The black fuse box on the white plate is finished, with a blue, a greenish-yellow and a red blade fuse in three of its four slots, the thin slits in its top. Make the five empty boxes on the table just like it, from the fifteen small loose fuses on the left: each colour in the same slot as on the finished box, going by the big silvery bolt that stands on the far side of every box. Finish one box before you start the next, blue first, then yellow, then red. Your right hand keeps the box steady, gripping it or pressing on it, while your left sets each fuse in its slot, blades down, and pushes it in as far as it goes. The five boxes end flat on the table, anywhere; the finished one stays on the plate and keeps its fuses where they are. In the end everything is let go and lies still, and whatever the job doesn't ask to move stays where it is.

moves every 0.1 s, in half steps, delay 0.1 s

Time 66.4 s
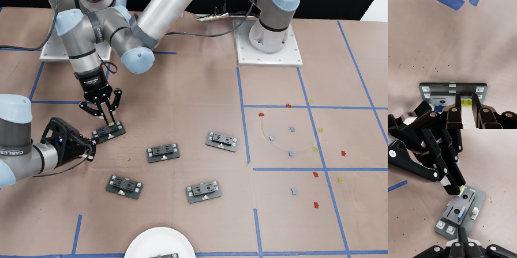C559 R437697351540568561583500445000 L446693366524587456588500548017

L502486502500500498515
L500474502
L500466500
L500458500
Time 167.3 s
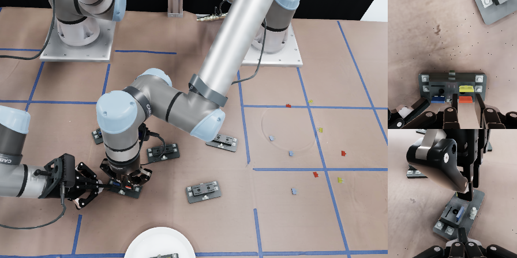C559 R452697313572568517523500403000 L467691314496599484597500476024

L498486498492500502483
L498494498492500502483
L498496498494500502485
L498500498496500502488
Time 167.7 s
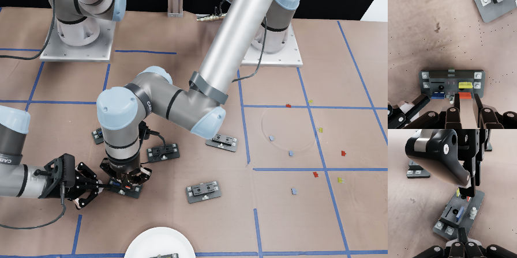C559 R452697313572568517523500403000 L467690313495598481597500476014

L498500500498500500494
L498502500
hold
L498504500
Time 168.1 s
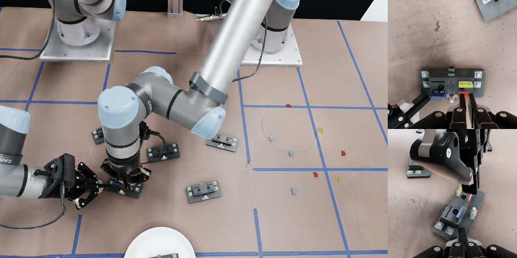C559 R452697313572568517523500403000 L467690313495598480597500476007

L498504500
L498506500
L498506500
L498506500
L498506500
